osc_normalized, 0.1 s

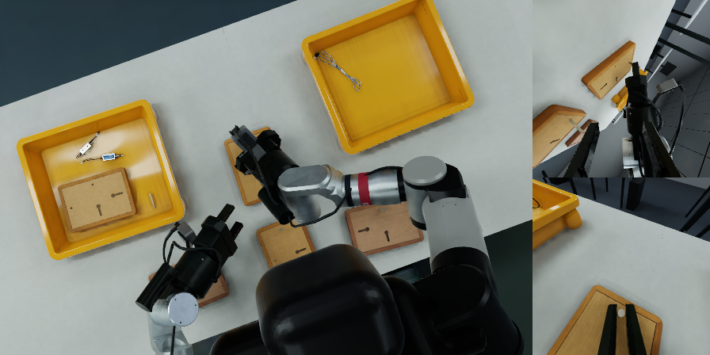R 413 -4 46, 68 25 -69, 40 -91 6, 6. L 250 85 124, 53 -70 -47, 67 1 74, 54. Camera 253 -4 1294, 5 -1 -100, -34 -94 -1

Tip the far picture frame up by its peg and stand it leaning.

[0.003, -0.001, 0.005, -0.004, 0.007, 0.001, 1.00, 0.000, 0.000, 0.000, 0.000, 0.000, 0.000, -0.75]
